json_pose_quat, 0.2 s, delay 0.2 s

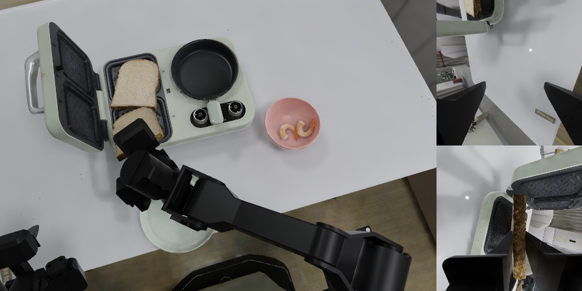R 394 106 132, 78 35 -52, 47 24 85, 14. L 231 305 148, 72 4 -69, -69 -4 -72, 85. Camera 148 -2 766, 31 -7 -95, -23 -97 -1
{"right": {"position": [0.394, 0.106, 0.132], "rotation": [0.268, 0.464, 0.739, 0.408], "gripper": 0.014}, "left": {"position": [0.231, 0.305, 0.148], "rotation": [0.286, -0.669, 0.630, -0.272], "gripper": 0.085}}

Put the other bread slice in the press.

{"right": {"position": [0.392, 0.107, 0.116], "rotation": [0.263, 0.466, 0.745, 0.398], "gripper": 0.027}, "left": {"gripper": 0.086}}
